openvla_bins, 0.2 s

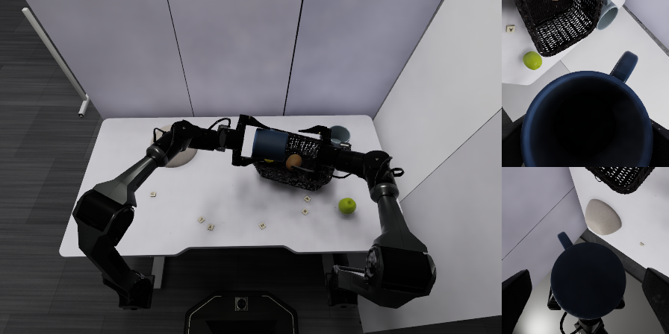R 142 -49 810, -73 -22 65, -17 98 15, 99. L 32 -68 825, 89 9 44, 17 -97 -14, 87. Camera 946, 0 -53 -85

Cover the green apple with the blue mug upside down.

125 128 129 128 128 128 255 128 128 128 128 128 128 117
